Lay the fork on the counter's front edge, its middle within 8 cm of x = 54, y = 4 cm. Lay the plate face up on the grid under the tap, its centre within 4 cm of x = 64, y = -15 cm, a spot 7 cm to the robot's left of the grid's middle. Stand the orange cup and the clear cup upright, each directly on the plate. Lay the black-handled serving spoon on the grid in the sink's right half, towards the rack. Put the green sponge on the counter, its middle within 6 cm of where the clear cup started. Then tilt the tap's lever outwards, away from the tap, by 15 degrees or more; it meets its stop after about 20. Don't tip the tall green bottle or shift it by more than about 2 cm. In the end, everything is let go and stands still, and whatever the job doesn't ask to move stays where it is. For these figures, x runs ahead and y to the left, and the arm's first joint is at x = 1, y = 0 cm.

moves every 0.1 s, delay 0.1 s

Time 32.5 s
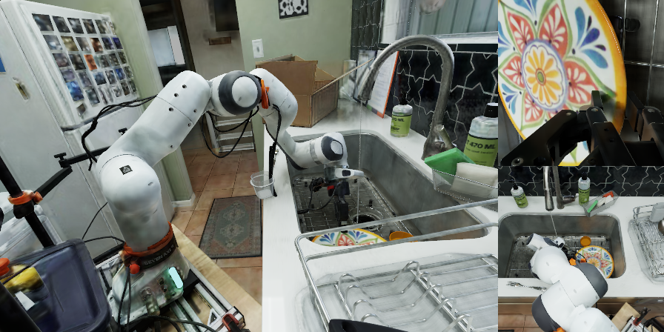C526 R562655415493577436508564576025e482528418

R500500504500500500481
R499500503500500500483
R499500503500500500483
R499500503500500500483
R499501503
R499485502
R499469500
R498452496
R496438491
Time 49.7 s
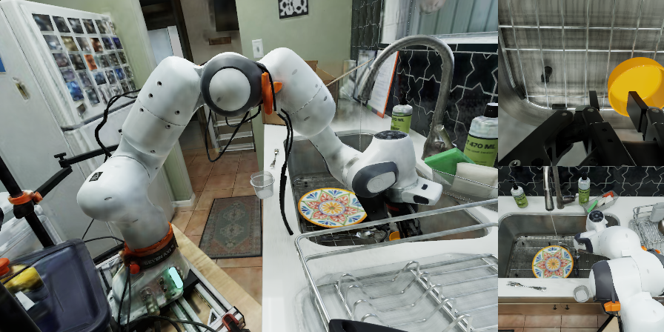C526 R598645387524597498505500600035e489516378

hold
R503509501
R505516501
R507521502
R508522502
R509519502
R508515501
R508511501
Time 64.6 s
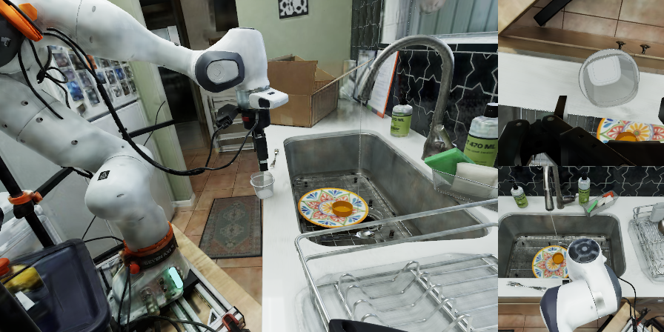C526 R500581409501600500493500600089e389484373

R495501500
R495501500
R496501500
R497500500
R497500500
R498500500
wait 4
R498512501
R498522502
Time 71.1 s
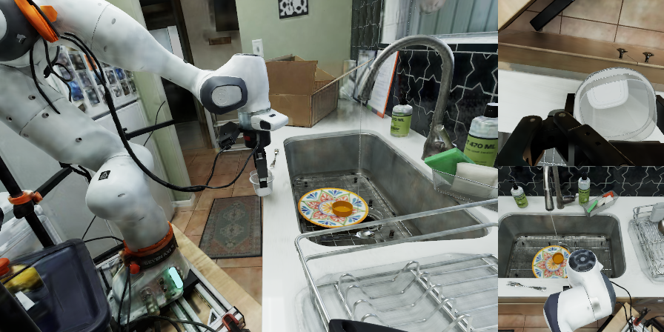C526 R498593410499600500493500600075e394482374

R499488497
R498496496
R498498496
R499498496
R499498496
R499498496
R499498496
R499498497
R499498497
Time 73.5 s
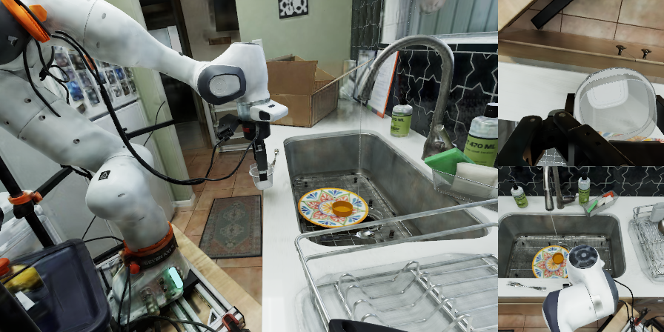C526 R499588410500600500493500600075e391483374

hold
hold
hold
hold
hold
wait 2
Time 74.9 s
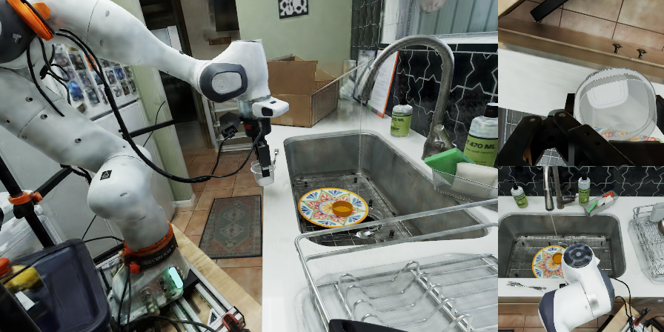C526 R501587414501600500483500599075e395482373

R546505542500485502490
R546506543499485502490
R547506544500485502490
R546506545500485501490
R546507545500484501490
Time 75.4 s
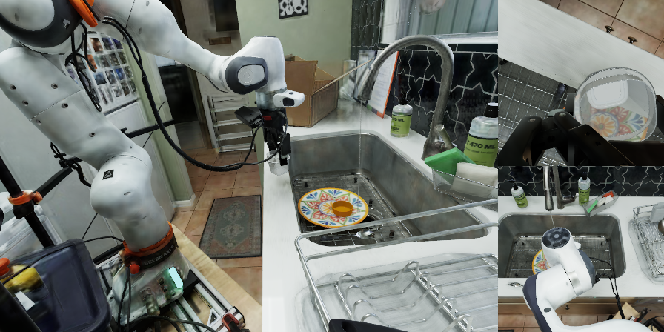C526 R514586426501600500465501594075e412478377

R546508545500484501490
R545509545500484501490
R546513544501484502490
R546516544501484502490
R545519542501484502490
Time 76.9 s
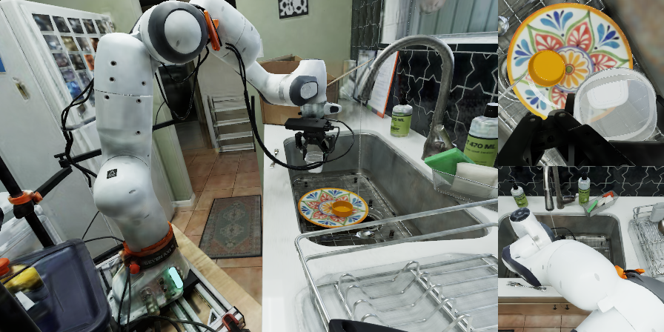C526 R548607457500600498421501562075e459491396

R518554514
R516554511
R514555510
R513555509
R512552509
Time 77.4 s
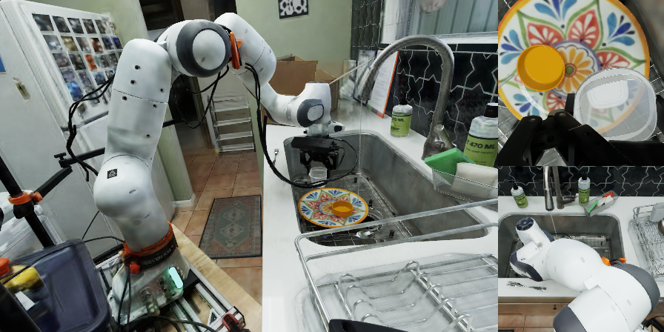C526 R552625458500600498420501559075e469499399

R510540509
R509535509
R509530509
R508528508
R507526508
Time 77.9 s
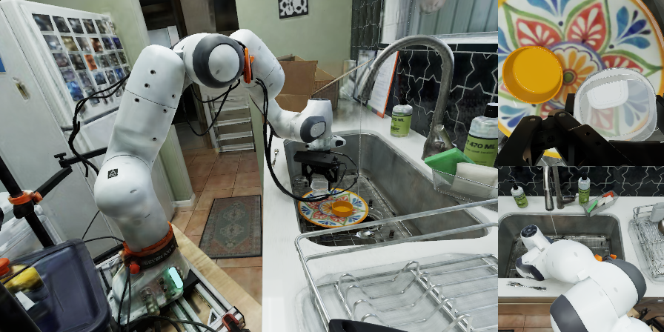C526 R553638459499600499419500558075e475505402

R507524508
R507521508
R507520508
R506519507502503499490
R506519507502503499490
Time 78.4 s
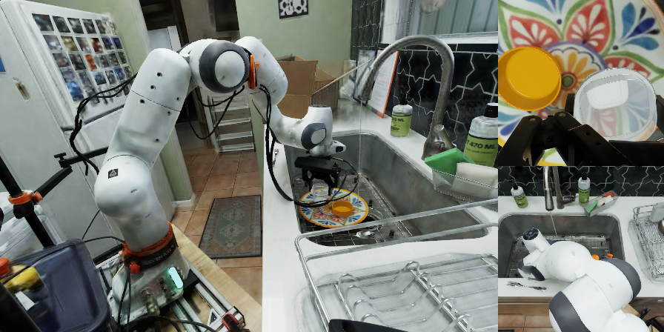C526 R553643459499600499419500558075e477508403

R506518507501503499490
R506515507
R506512507501503499490
R506510507502503499490
R505509507502503499490
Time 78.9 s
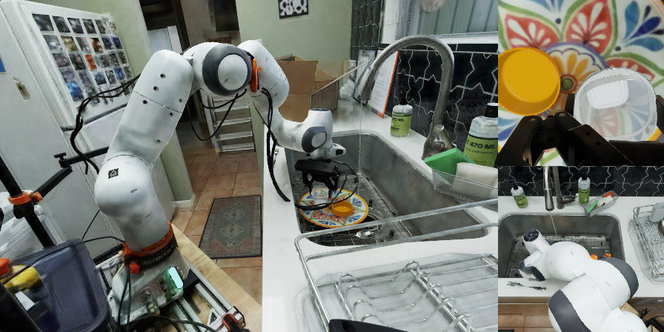C526 R553646459499600499419500558075e478510404

R505509507502503499490
R505509506501503500490
R505509506501503500490
R504509506501503500490
R504509506501503500490
R504509506501503500490
R504509506501503500490
R504509506501503500490
R503509506
R503508505
R502506504
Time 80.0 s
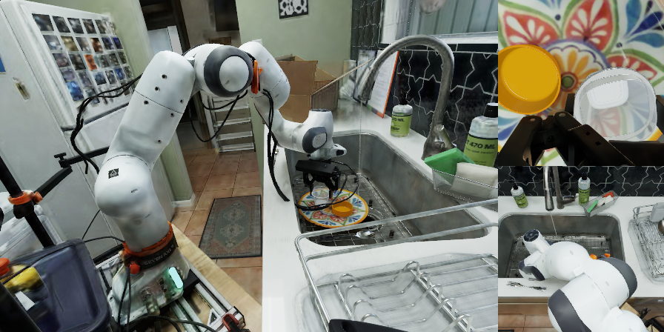C526 R554647460499600499419500559075e479510404

R502504503
R502502503
R501503503
R501503503
R501502503
R501502503
R501502503
R501502503
R501502503
R501502502
R501502502
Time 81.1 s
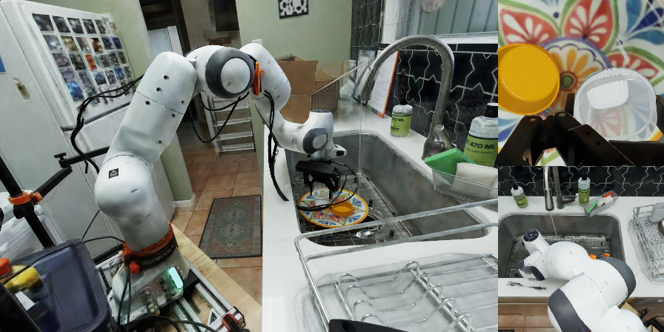C526 R554647460499600499420500560075e479511404

R501502501
R500502501
R500502501
R500502501501500500514
R500502501501500500514
R500502501501500500514
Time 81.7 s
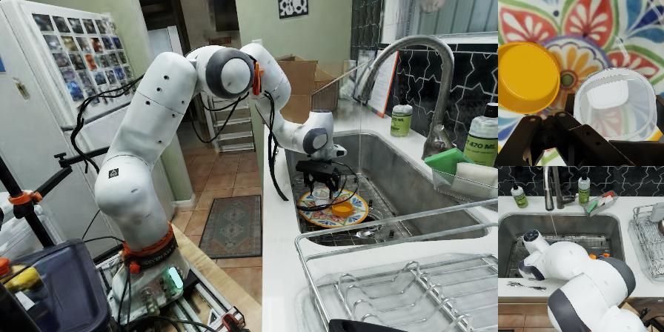C526 R555648460500600499420500560078e479511405

R500502501501500500507
hold
hold
hold
hold
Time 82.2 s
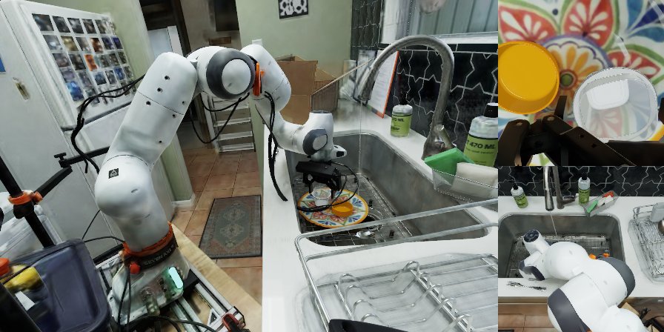C526 R555648461500600500420500560089e479511404

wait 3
R499476499
R499452499
R494430498
R487416496
R478410495
R471412493
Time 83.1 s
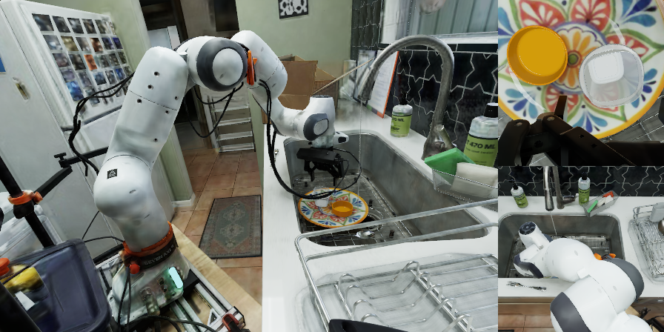C526 R557632463502600501420501561089e474505402

R465416487499503503500
R463420481499506503500
R463427471499514503500
R463433464499520502500
R464444459499524502500
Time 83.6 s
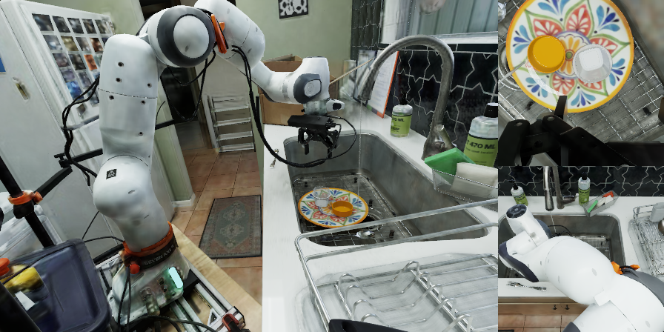C526 R551602460502600501426501567089e460491396

R465453456500526502500
R467460449500528503500
R469464443500528504500
R474470441500524504500
R478474444500519504500
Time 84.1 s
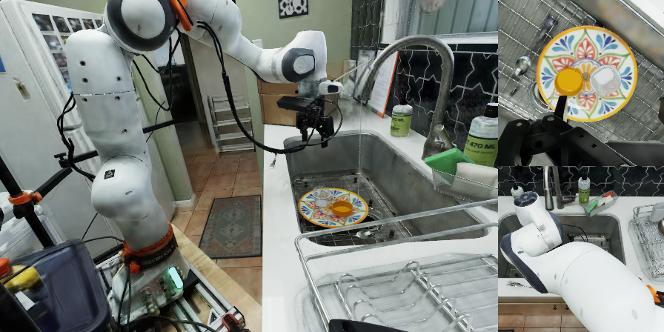C526 R545585445501600500451501587089e446483389

R480478447500515505500
R481485462500511504500
R484488464500508505500
R485489462500507505500
R487489457501507506500
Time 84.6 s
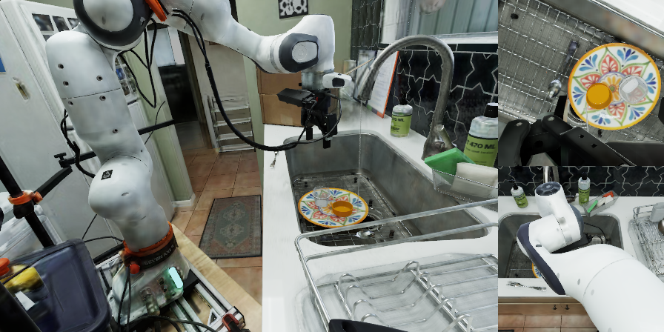C526 R544578427498600498466501594089e439480384

R488490464501505505500
R488490463501503505500
R489489462501502505500
R490489457502502506500
R490490466502501505500
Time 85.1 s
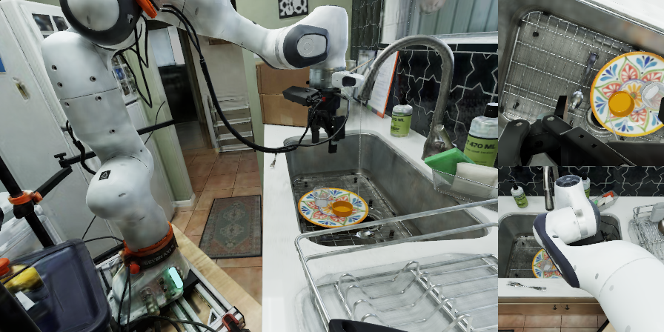C526 R545576413494600497473501596089e437480381

R492489465502501505500
R492488464502502505500
R494486460501502506500
R494487468502501505500
R495487466501501505500
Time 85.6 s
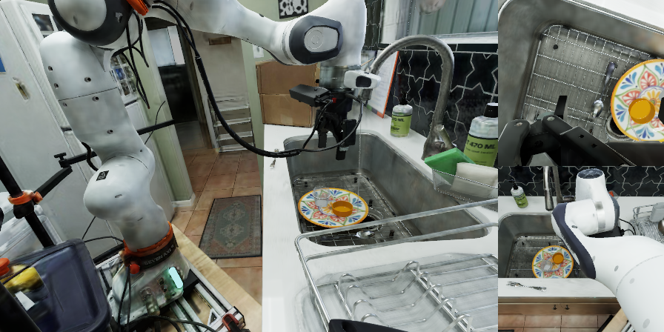C526 R545574397489599497477500597089e437479379

R495488464501501505500
R496488459501501506500
R497490466501500505500
R499490464500501506500
R500491462500501506500
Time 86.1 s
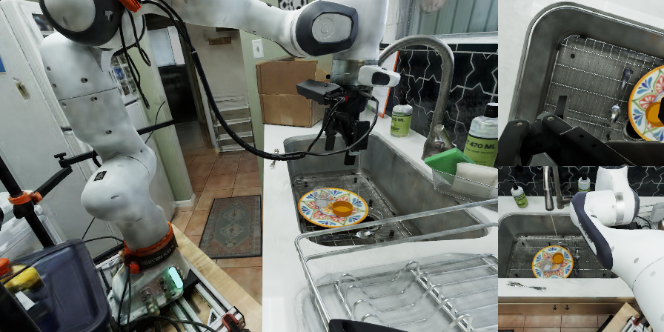C526 R545570383486599498481499598089e438480377

R502491457500501507500
R501493465500500506500
R502492463500500506500
R502491462499500506500
R502490457499501506500
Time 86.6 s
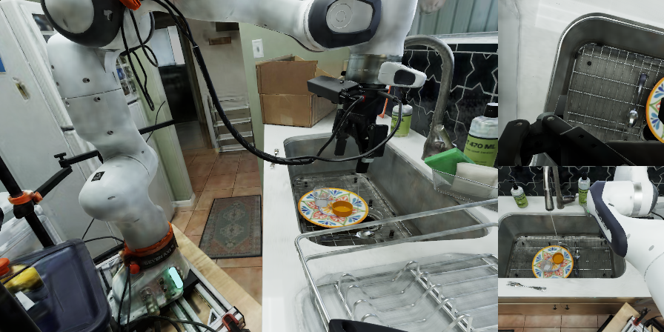C526 R547568369481598498484499599089e441480375

R501491466500501505500
R501492464500501506500
R501492461500501506500
R502491456500501507500
R501492465500500506500
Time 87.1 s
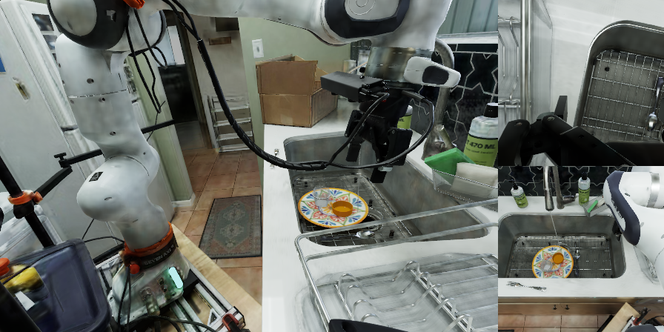C526 R548566355477597498488499599089e446482373

R501492463500500506500
R501493461500500506500
R500492456500501506500
R500493465500501505500
R499494463500501506500
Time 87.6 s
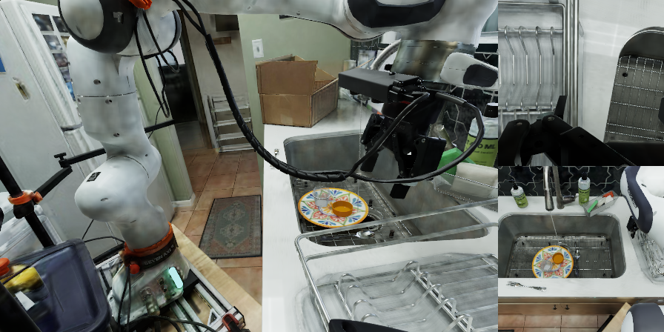C526 R549564340473596498491499600089e452484370

R499494462500501506500
R499493456500501506500
R499494465501500506500
R498495463501501506500
R498496461500501506500
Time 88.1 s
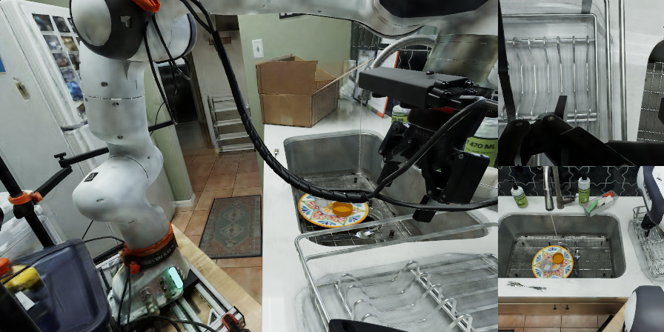C526 R549563325469595499495500600089e459488367

R497496456500501506500
R497496465500500505500
R497500464501500505500
R497503463501500505500
R497504460501500505500
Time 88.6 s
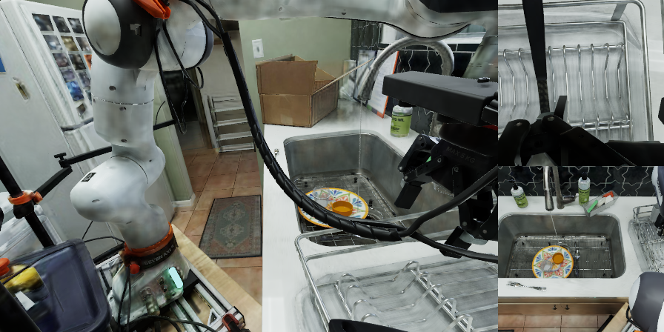C526 R548564311465594499498500600089e465492363

R498504466501500504500
R498506471501500503500
R499506477501499503500
R499506482501499502500
R499505485
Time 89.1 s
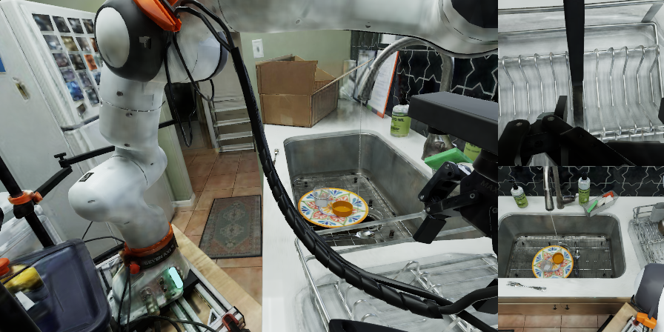C526 R547568298462593499500501600089e470497358

R499503487
R499502488
R500501489
R500501490
R501502491
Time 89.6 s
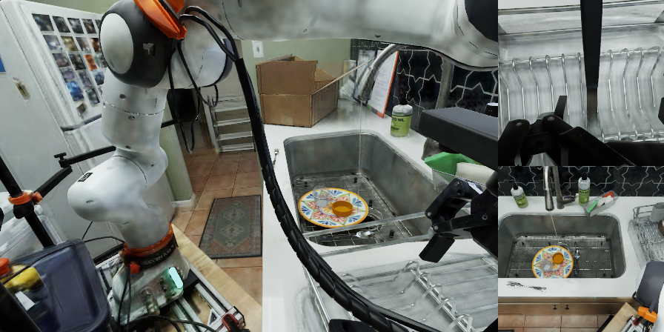C526 R547570294461592499500501600089e472499356

R501502491
R501501493
R502500495
R502498497
R502498498
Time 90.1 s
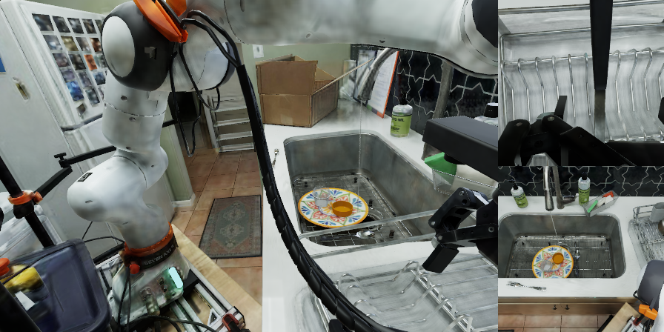C526 R547572291461592499500501600089e473500355

R502497498
R501497498
R501497498
R501498498
R501498499
R501498499
R501498499
R501498499
R501498499
R501498499
R502498500
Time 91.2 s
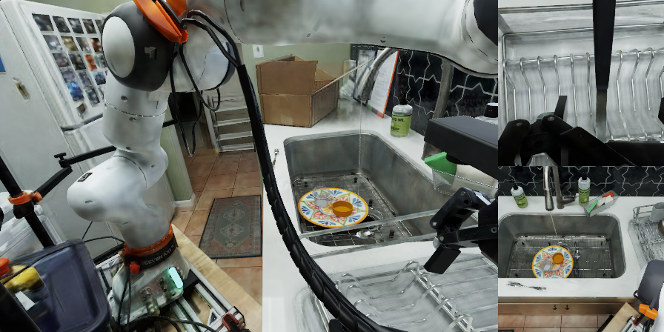C526 R547571291461592499499501600089e473501355

R502499501
R501500502
R500500503
R500500503
R500500503
R500500503
R500500503
R500500503
R500500502
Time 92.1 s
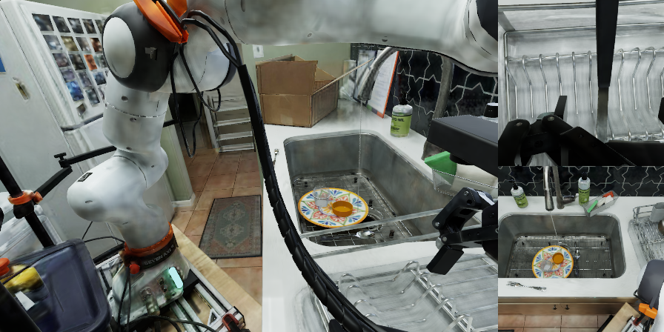C526 R547571290462592499498500600089e473501355

R499499502
R499499502
R499499502
R492510500500498501460
R486518499500496501460
R482524498500495501461
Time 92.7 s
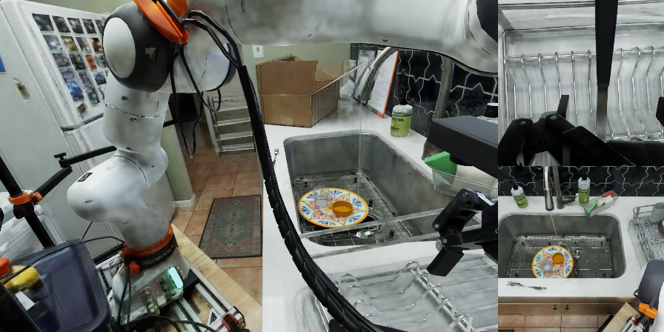C526 R547572290462592499498500600081e473501355

R483520499500496501471
R483516501499497501480
R484512502499498500490
R485510503
R485508503
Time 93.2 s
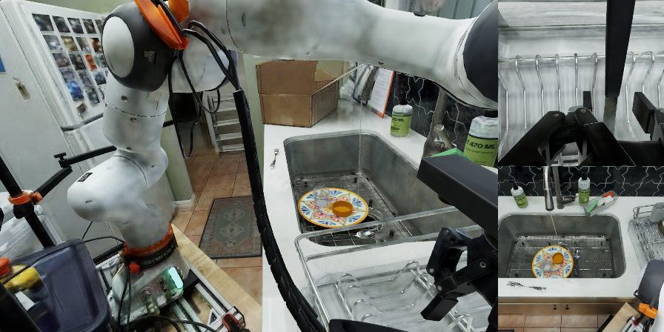C526 R544580289460592500496498600047e473501355

R486507503
R486506503
R487506503498498500500
R487506503498498500500
R488504503498498500500
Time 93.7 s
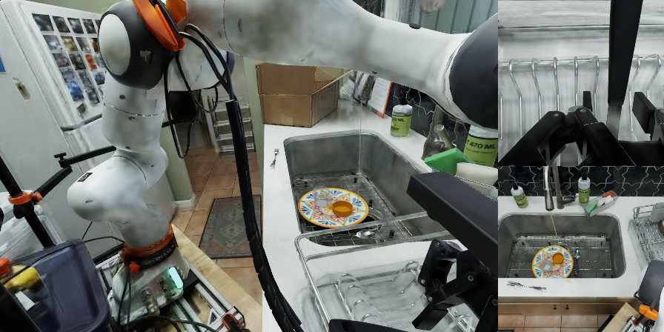C526 R542584289461592500496498600047e472500355

R489501503498498500500
R490498503498498500500
R490497503497498500500
R491496503497498500500
R491497503498498500500
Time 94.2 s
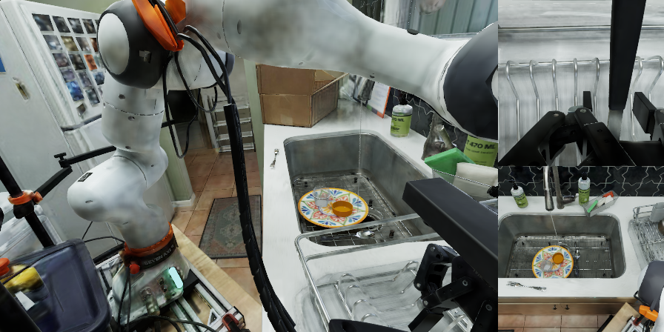C526 R542586289460592500495498600047e472499355

R491497503
R491497502
R491497502
R492497502
R492497503
R492497503
R492497503
R492497503
R492497503
R492498503
R493500503
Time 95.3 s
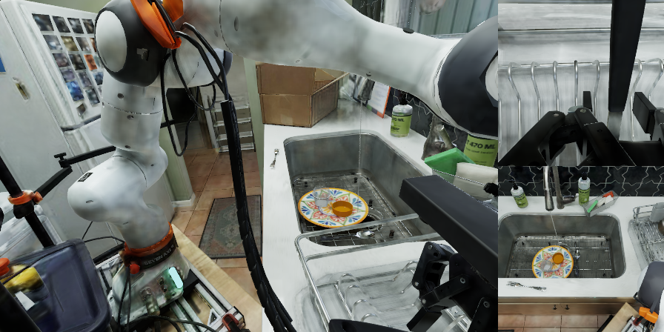C526 R541585289461592499494499600047e471499356

R495501503
R497502501
R498503501
R499503500
R499503500
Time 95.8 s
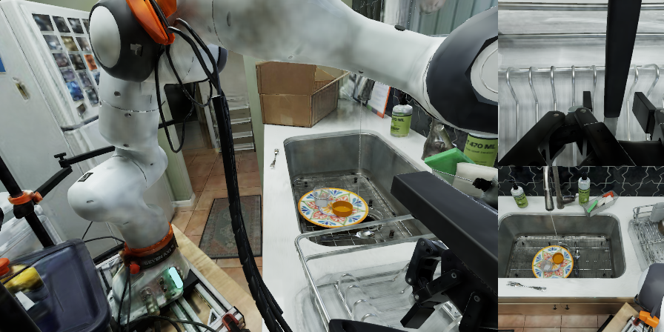C526 R540584290461592498494499600047e469497356

R499503500
R499502500
R499502500
R499502500
R499502500499500500460
R499502500499500500460
R499502500499500500460
R500501501500501500467
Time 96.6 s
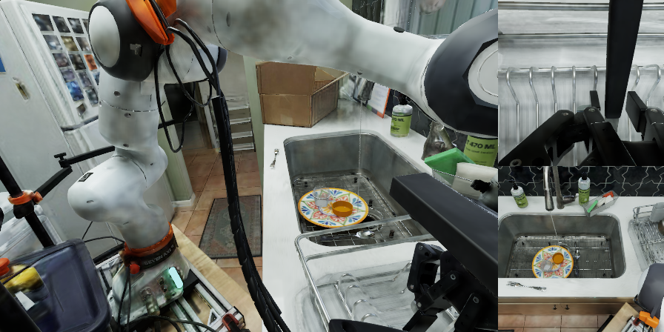C526 R540585289461592498493500600029e469497357

R500501501500501500477
R500501501500501500483
R500501501500501500483
R500501501500501500483
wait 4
R498483500500501498490
R496464500500501496490
R494450500500501490490
R492441500501501485490
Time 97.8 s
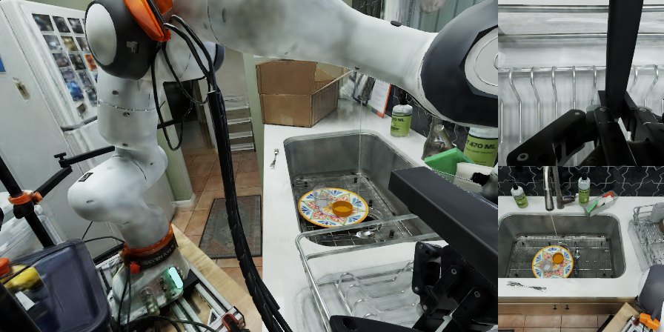C526 R540581289463593497493500600018e467495357

R490445501502500481490
R490454502503500478490
R493473504504499483490
R494488505504499490490
R498499504503499495490
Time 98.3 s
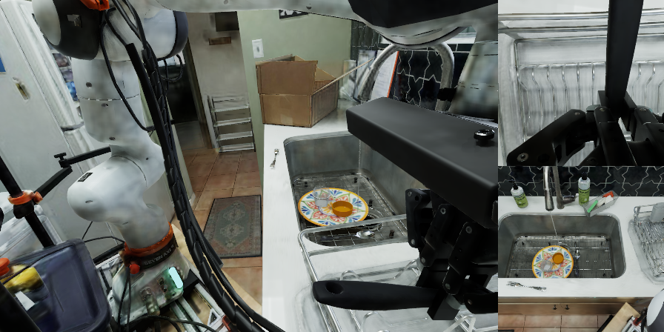C526 R537563289483598497495502600018e452486360

R503504502502499497490
R505504500502499498490
R506502500
R506499500
R507499500
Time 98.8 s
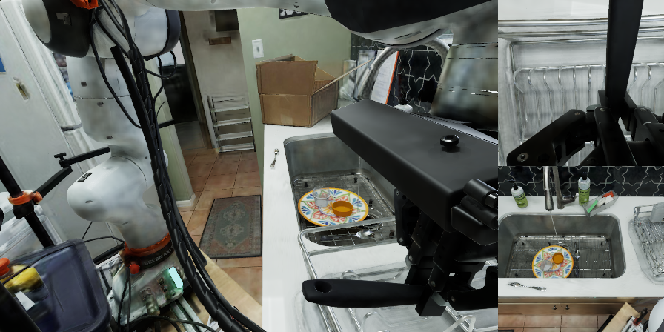C526 R536563290484599498495501600018e449484361

R507499500
R506499500
R506499500
R506499500
R506499500
R507498500
R505498499
R504498498
R503498497
R503498497
